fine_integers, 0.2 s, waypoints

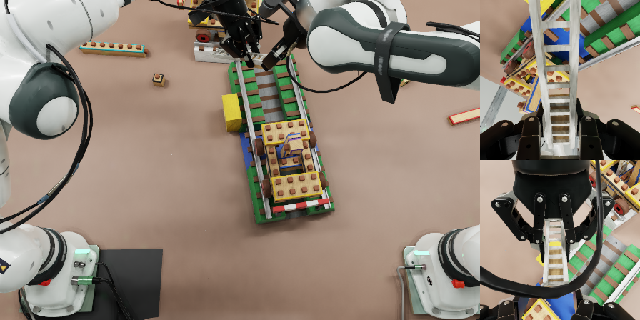R 437 -52 318, 10 39 -91, 78 -60 -17, 56. L 468 -8 277, -50 -42 -76, 78 -61 -17, 32. Camera -93 19 1035, 35 1 -94, 0 -100 -1
43734,-5217,31798,-25268,-11923,-3755,5556,46776,-827,27715,24901,13137,-10166,3196

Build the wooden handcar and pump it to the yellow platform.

43734,-5217,31801,-25279,-11943,-3749,5568,46570,-550,27644,24979,13176,-10093,11
